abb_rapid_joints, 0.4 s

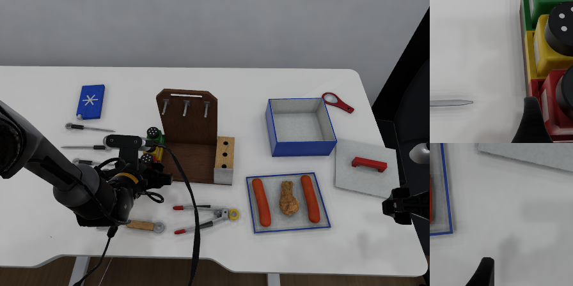R joints -21 69 -22 17 30 -33, 204 -352 155, 33 0 -94, -1 -100 0, 87. L joints -39 121 -31 -40 -43 7, 333 153 53, 71 -4 -70, -6 -100 1, 48. Camera 9 -10 634, 56 1 -83, 2 -100 0
T_ROB_R: MoveAbsJ [-20.9,68.6,-22.2,17.0,29.8,-33.5], vmax, fine, tool0;
T_ROB_R: g_MoveTo 86.7;
T_ROB_L: MoveAbsJ [-39.0,121.5,-31.4,-40.2,-43.3,6.5], vmax, fine, tool0;
T_ROB_L: g_MoveTo 47.6;

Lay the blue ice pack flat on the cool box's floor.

T_ROB_R: g_MoveTo 87.6;
T_ROB_L: MoveAbsJ [-29.0,102.5,-27.6,-33.1,-25.1,7.5], vmax, fine, tool0;
T_ROB_L: g_MoveTo 47.9;
